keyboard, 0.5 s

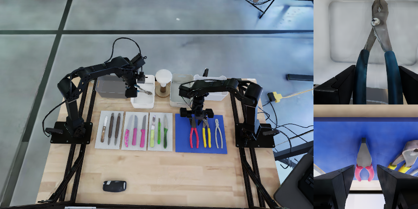R 213 990 349, -2 82 -57, 100 0 -4, 38. L -125 926 544, 18 98 6, 0 6 -100, 47. Camera 1024, 0 90 43, 100 0 0

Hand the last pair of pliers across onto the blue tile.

R> a11 r29 w4 k1 e4 j1 z11 L> r56 s13 i1 q4 l2 x45
